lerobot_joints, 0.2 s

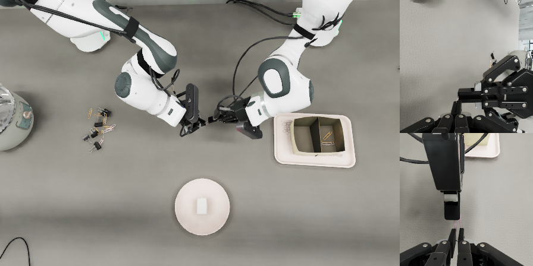R joints 8 35 37 -113 24 163 -74, 473 6 133, -1 57 -82, 100 0 -1, 8. L joints -23 25 -14 -120 -91 143 45, 465 43 145, 0 -82 -58, 0 -58 82, 2. Camera 835 42 1035, -34 -4 -94, -1 100 -4
{"right_j1.pos": 8.2, "right_j2.pos": 35.4, "right_j3.pos": 37.4, "right_j4.pos": -113.1, "right_j5.pos": 24.2, "right_j6.pos": 163.1, "right_j7.pos": -74.5, "right_grip.pos": 10, "left_j1.pos": -23.3, "left_j2.pos": 25.2, "left_j3.pos": -13.7, "left_j4.pos": -119.7, "left_j5.pos": -90.8, "left_j6.pos": 142.8, "left_j7.pos": 44.6, "left_grip.pos": 2}

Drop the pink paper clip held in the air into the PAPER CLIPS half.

{"right_j1.pos": 8.4, "right_j2.pos": 35.3, "right_j3.pos": 37.3, "right_j4.pos": -113.3, "right_j5.pos": 24.1, "right_j6.pos": 163.1, "right_j7.pos": -74.3, "right_grip.pos": 0, "left_j1.pos": -23.5, "left_j2.pos": 26.2, "left_j3.pos": -13.7, "left_j4.pos": -118.6, "left_j5.pos": -90.6, "left_j6.pos": 142.9, "left_j7.pos": 44.5, "left_grip.pos": 0}
